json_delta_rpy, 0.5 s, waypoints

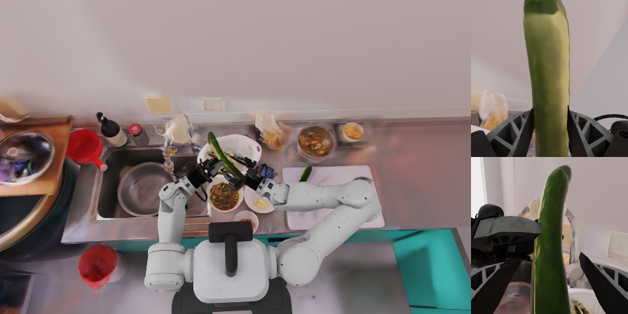R 410 5 483, 57 82 4, 82 -57 0, 73. L 425 22 509, 56 -80 21, -74 -37 57, 31. Camera -96 -3 1537, 45 -2 -89, -4 -100 1

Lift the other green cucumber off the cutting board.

{"right": {"position": {"x": -1.8, "y": -78.5, "z": -11.7}, "rotation": {"roll": -1.7, "pitch": 2.1, "yaw": -6.0}}, "left": {"position": {"x": -16.7, "y": 30.8, "z": -4.6}, "rotation": {"roll": 1.6, "pitch": -7.6, "yaw": 1.7}, "grip": 0.00}}
